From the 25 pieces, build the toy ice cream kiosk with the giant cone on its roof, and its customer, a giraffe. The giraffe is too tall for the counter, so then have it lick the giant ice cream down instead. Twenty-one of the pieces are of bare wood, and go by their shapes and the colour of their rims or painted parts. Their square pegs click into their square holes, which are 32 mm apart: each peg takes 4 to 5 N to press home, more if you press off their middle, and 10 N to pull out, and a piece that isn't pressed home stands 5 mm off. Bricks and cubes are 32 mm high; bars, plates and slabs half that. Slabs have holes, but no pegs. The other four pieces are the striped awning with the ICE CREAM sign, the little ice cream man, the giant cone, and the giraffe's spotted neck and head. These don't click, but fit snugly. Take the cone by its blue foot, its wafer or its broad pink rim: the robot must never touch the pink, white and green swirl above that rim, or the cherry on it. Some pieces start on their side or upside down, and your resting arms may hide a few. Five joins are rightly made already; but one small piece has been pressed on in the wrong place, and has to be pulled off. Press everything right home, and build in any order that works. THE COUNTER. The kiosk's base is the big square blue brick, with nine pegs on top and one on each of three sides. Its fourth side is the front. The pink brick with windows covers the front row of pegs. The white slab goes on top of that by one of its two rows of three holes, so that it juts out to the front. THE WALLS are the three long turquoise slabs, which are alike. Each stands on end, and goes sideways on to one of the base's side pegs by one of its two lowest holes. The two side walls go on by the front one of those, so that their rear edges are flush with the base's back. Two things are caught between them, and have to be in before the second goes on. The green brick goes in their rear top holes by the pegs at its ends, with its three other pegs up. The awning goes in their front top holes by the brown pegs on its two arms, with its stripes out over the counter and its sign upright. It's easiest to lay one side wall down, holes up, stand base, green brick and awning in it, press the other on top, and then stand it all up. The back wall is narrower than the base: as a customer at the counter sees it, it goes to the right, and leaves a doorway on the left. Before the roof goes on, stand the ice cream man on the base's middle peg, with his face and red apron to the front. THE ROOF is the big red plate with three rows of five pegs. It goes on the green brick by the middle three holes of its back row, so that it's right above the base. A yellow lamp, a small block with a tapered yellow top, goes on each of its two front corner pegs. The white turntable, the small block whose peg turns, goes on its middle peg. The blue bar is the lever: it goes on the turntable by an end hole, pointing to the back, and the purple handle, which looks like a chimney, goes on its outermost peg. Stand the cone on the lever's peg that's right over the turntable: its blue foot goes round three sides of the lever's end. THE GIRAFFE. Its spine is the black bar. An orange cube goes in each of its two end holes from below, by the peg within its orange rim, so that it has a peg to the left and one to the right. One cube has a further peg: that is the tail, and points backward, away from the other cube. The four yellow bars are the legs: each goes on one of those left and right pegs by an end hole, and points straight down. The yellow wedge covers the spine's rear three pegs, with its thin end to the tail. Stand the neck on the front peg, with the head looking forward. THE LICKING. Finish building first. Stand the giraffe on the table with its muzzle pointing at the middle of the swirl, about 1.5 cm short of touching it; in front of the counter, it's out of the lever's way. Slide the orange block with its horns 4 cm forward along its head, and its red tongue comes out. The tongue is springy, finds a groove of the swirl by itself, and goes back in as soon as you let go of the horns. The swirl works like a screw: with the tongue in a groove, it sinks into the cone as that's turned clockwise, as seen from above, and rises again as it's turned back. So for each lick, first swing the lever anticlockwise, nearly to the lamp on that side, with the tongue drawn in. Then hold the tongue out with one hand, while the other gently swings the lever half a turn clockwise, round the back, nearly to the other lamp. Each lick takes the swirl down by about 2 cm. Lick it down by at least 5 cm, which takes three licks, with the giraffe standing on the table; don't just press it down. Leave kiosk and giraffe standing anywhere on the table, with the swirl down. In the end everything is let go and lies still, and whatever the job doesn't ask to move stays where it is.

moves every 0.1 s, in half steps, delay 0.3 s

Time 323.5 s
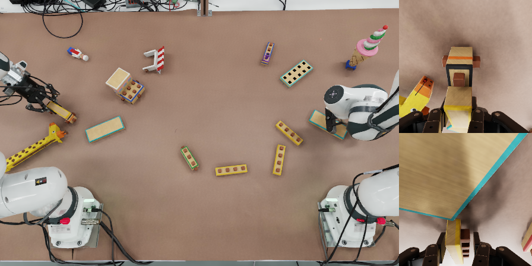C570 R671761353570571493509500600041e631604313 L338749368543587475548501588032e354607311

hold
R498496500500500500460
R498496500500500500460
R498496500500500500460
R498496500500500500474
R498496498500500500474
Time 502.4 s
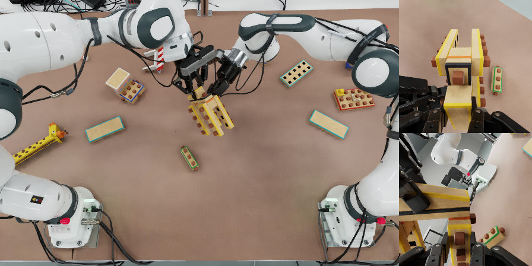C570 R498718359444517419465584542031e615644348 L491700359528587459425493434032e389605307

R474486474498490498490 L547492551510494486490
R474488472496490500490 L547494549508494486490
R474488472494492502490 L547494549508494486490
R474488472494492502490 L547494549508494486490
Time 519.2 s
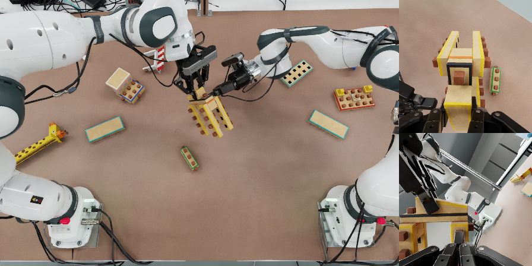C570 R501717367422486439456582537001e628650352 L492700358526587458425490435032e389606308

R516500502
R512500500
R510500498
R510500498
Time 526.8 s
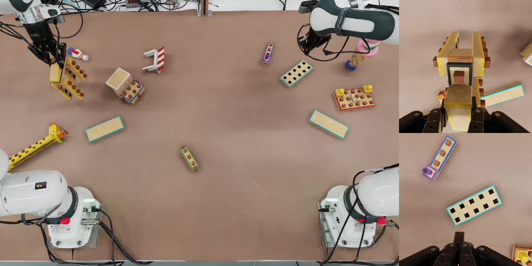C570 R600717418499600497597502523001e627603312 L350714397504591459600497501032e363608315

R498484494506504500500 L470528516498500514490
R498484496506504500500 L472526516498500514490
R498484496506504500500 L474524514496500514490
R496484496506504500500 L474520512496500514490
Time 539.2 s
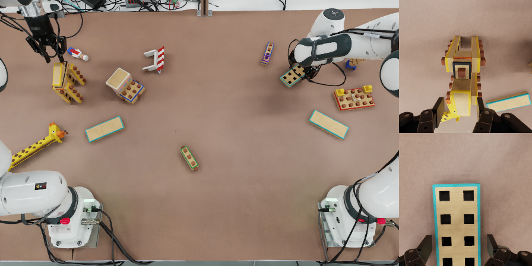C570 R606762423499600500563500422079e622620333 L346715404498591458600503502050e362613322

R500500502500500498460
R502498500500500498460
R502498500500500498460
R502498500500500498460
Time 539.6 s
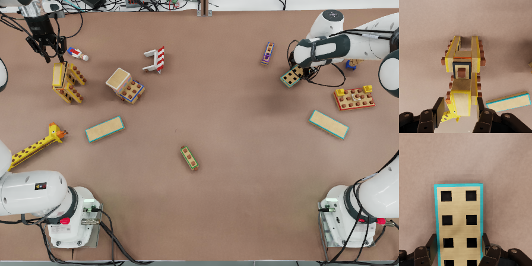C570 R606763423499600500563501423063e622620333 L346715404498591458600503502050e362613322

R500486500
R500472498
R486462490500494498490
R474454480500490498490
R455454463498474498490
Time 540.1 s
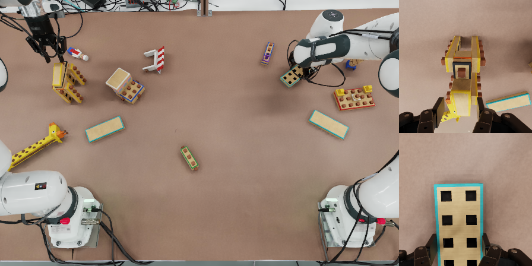C570 R606763423499600500563501423063e621620333 L346715404498591458600503502050e362613322

R443458449498460498490
R433464435498452498490
R431470429498450496490
R455476441498462496490
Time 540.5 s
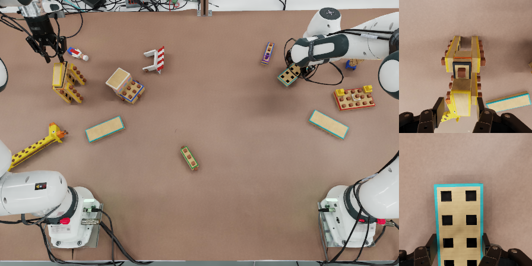C570 R599759422498600501570502429063e620619331 L346715404498591458600503502050e362613322

R455476441500462498490
R451478443500458498490
R465478451500466498490
R455478449502464498490
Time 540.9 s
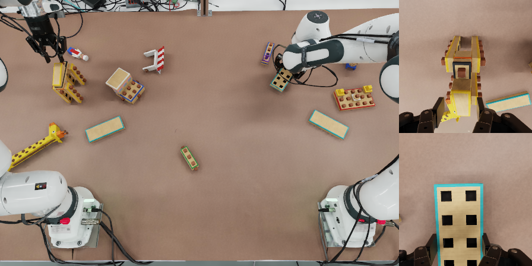C570 R588758415499600500584501445063e618616329 L346715404498591458600503502050e362613322

R447478447502460498490
R461478453502466498490
R453478449502462498490
R449478447502458498490
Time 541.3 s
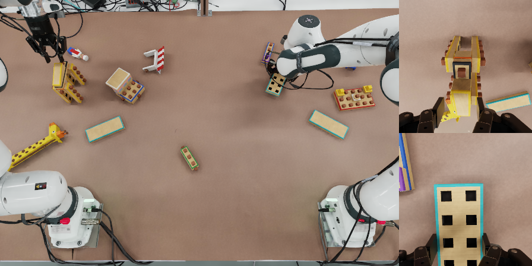C570 R579758410498600499592501462063e616615327 L346715404498591458600503502050e362613322

R463478457502466498490
R455478453502464498490
R451478451504460498490
R463478457504466498490
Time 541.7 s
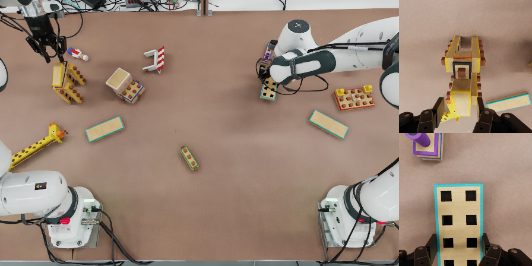C570 R569757404498600499598501479063e614615325 L346715404498591458600503502050e362613322

R457478453504462498490
R451478449502458496490
R465478457502466496490
R457478453502464496490
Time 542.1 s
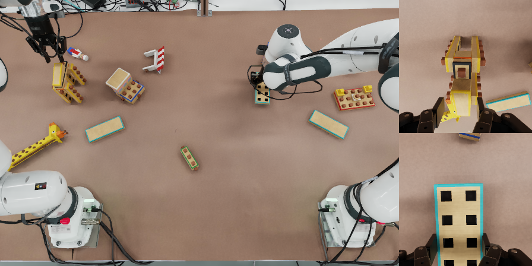C570 R561757398498600499600502496063e612614324 L346715404498591458600503502050e362613322

R451478451502460496490
R465480459502466496490
R459480455502462496490
R453480455502458496490
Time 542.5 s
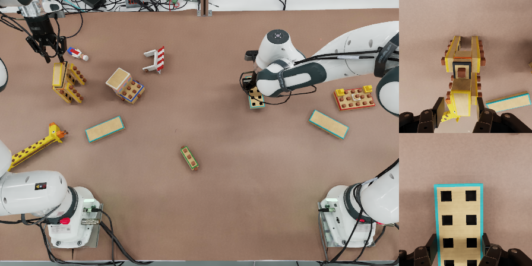C570 R551756393498600499599502515063e610614322 L346715404498591458600503502050e362613322

R465480463502466496490
R457480459500464496490
R449480459502460496490
R462482469500466496490
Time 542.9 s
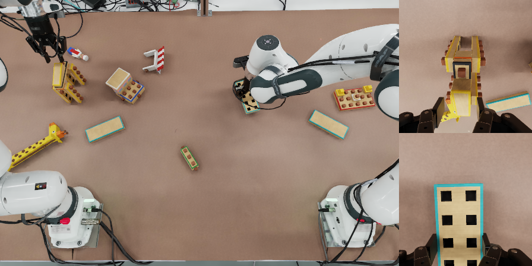C570 R542756386498600500594502533063e607614321 L346715404498591458600503502050e362613322

R453484465500464496490
R447486463500458496490
R456490471502466496490
R449492467500464496490
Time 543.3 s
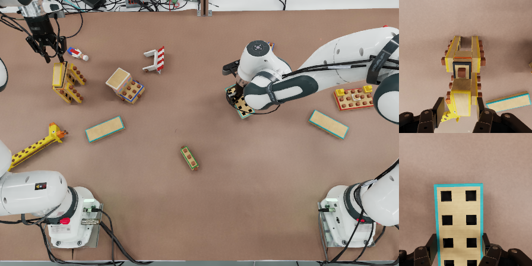C570 R534754381498600500587502548063e605614320 L346715404498591458600503502050e362613322

R443494465500458496490
R454494473500466496490
R446496471500462496490
R444496471502460494490
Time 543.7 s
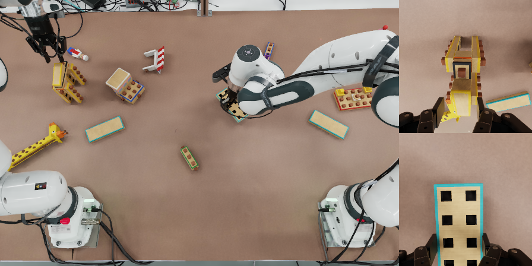C570 R526753375498600500577502564063e603615319 L346715404498591458600503502050e362613322

R454496475500466494490
R454498477500468496490
R460498481500468496490
R474498490502474496490
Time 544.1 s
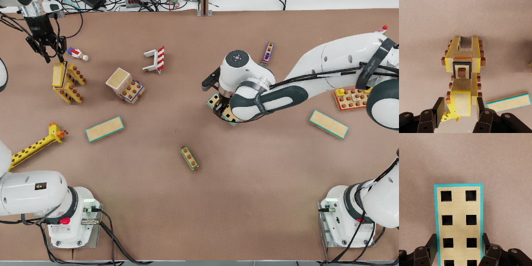C570 R517753369498600500564502577063e600616319 L346715404498591458600503502050e362613322

R478500492502478496490
R480502492500480496490
R486500494500484496490
R488504494500488496490
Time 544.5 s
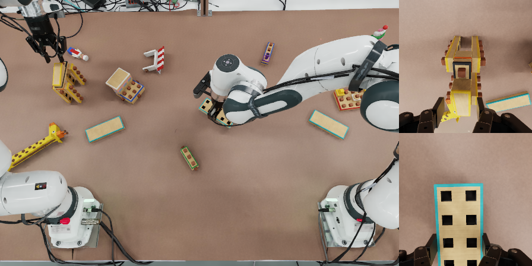C570 R511753366498600500554501584063e598618320 L346715404498591458600503502050e362613322

R490506496502492496490
R490508496502494496490
R492504498
R496506502
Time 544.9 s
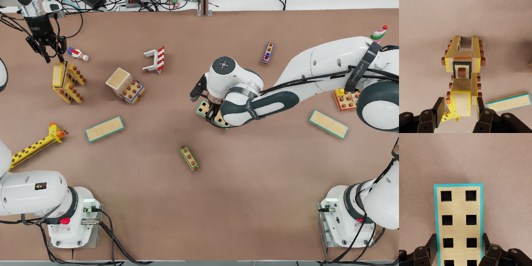C570 R509754365498600499549502587063e596619321 L346715404498591458600503502050e362613322

R500508506
R502508508
R502508508
R502504508
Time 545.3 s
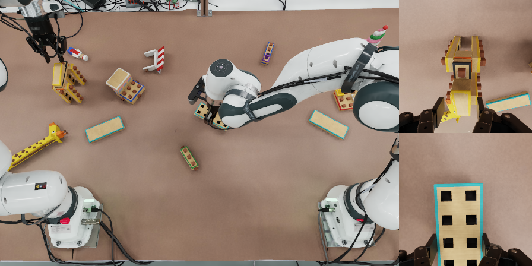C570 R507756364498600499548502588063e595621321 L346715404498591458600503502050e362613322

R502500508
R500496510
R500496510
R500496510
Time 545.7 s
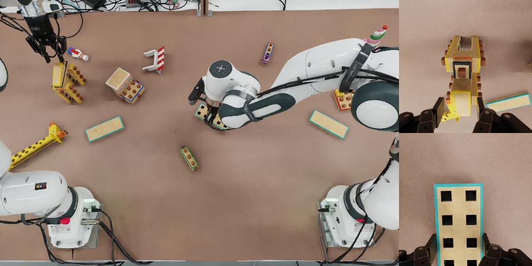C570 R508758363499600498547502588063e595621322 L346715404498591458600503502050e362613322

R502496508
R502496508
R502496508
R502496508
R502496508
R502498506
R502498504
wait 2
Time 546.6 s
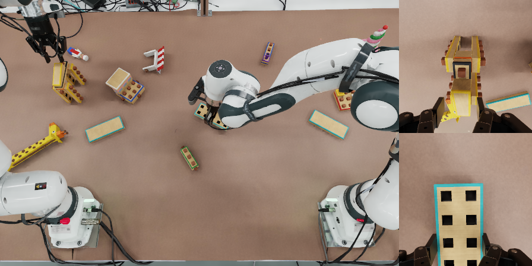C570 R507757364499600500546501589063e595621322 L346715404498591458600503502050e362613322

hold
R504510498 L508494500
R504520498 L514486500
R504526498 L528484498506506498538
R500528498 L538484495512510496538
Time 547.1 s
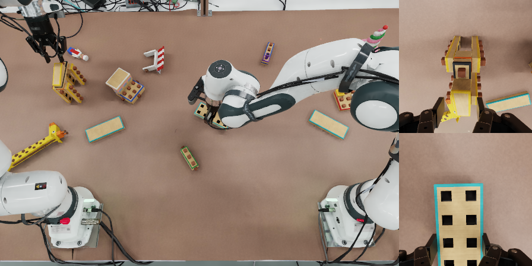C570 R507757365499600500547500588063e595622322 L346715404498591458600503501050e363613322

R498524500 L556488491524518492537
R494518500 L572492483532524491524
R494514502 L586500475536530489511
R494510502 L594504472538532489500
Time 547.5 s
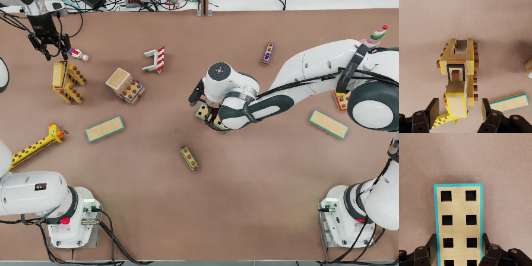C570 R509761364501600500547500588063e594623322 L350714407498593462600501497077e364611320

R494508502 L594512478538530489500
R494506502 L592520485536530489500
R494504502 L568516485528522492500
R494504502 L566522487526522492500
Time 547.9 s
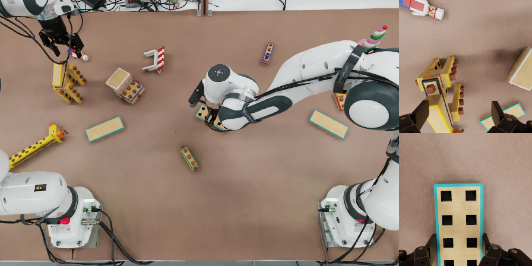C570 R509762364501600500547500588063e593624323 L364716410499598481598497482088e367606312

R494504502 L570528491528522492500
R494504500 L564524489524520492500
R494504500500500502519 L570530479526520492500
R496504500500500502519 L574534471528522490500
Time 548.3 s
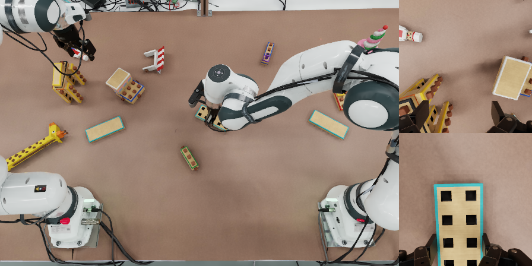C570 R508763364500600500547500588063e593624323 L374720412502600496595496469088e369603306

R496504500498500502519 L567528467526520492500
R496500500498500502514 L563532447526522492500
R496498500 L559534435528524492500
R498496498 L547528435526520492500
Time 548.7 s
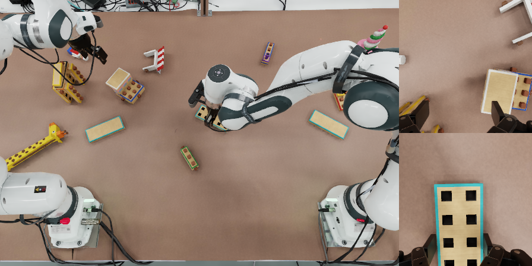C570 R508763364500600500547500588081e593624323 L385727413507599508591497459088e370602305

R500488498 L535528423518514496500
R500482496 L527526416512510500500
R502464494 L517518422508506500500
R504446492 L509512428504504500500
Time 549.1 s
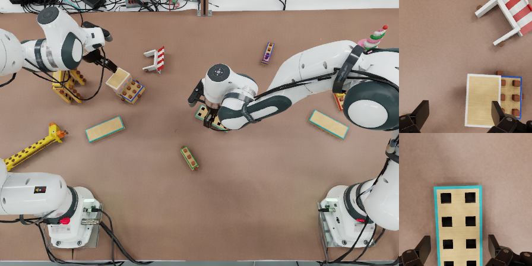C570 R508762365500600500547500588082e593624323 L393735408513597519586498450088e372601302

R528430500 L503504442
R550420511 L499496454
R552436507 L501490464
R570448511494494500500 L502488470
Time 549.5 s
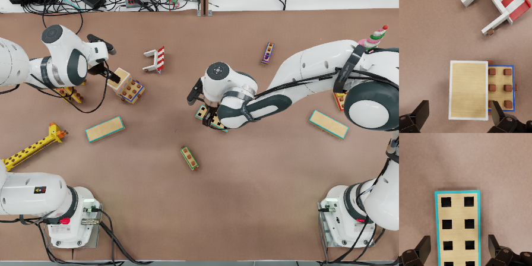C570 R506758366499600502547499588082e594623322 L395740400514597520585498448088e372600301

R582458511494492500500 L502486474
R594460516494490500500 L504486476
R578466507494492500500 L504486476
R580464507494492502500 L504486476
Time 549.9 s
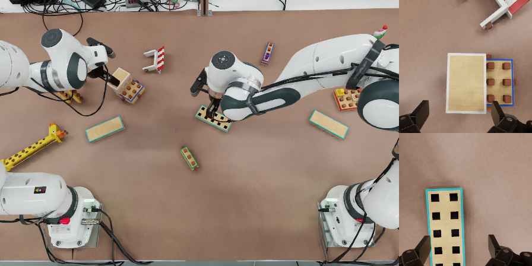C570 R512750372500600503547498588082e599618321 L395740399514597520585498448088e372600300

R580462507494492502500 L504486476
R588458513494492502500 L504486476
R574464507494492502500 L502486478
R578462507494492502500 L498488484
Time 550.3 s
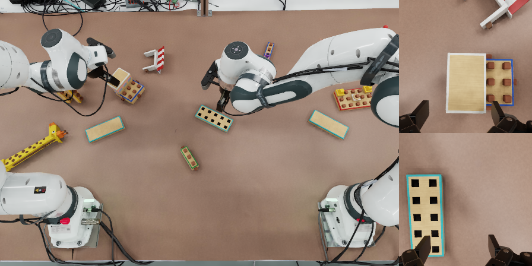C570 R523747378500600502545498589082e604614320 L395740398514597520585499448088e373600299

R580462507494492500500 L496492492
R586460511494492500500 L494498500
R572466505494494500500 L496502504
R574464507494492502500 L498506506
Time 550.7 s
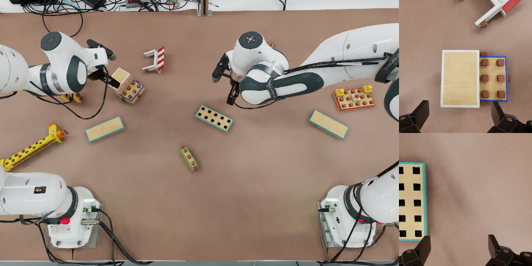C570 R532743384500600502543498590082e609611318 L396738395514597522585500447088e373599296

R576464507494492502500 L500506506
R584460513494490502500 L502506508
R570466505494492502500 L502506508
R572466507496492502500 L502506508
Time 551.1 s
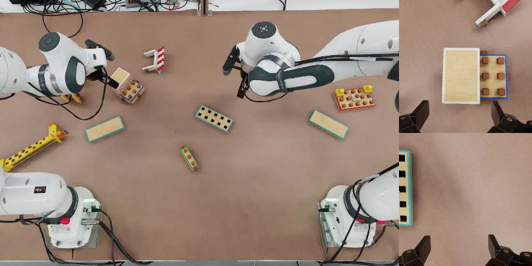C570 R542739389501600502542498591082e613609316 L395738395514597522585500447088e373598295

R574464507496492502500 L502506508
R582462511496492502500 L500506508
R568468505494494502500 L500506508
R572466507496492502500 L502506508
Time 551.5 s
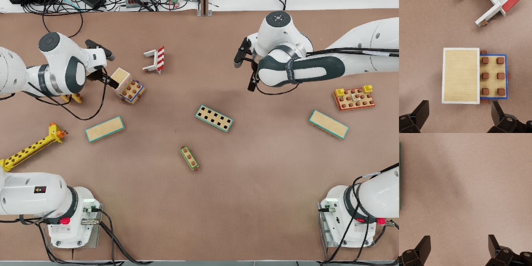C570 R552735395501600502540498592082e617606315 L395738395514597522585500447088e373598295

R574466509496492502500 L502506508
R582464515496492502500 L502506508
R568468507496492502500 L502506508
R570468511496492504500 L502506508
